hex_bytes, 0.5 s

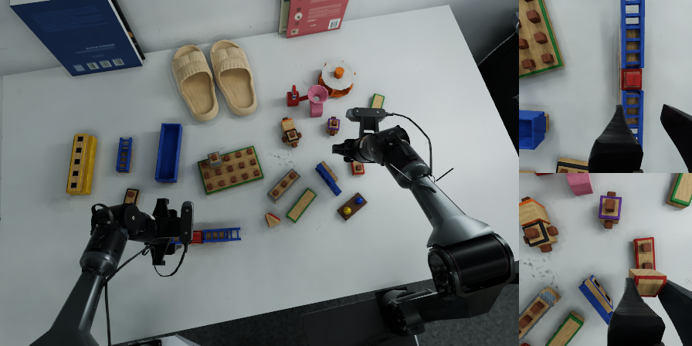R 245 846 313, 1 97 26, 100 0 -4, 31. L -190 846 106, 26 96 1, 1 1 -100, 47. Camera 930, 0 96 29, 100 0 0

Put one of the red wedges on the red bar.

73D8B785982F7C075BD26800800800800800800864
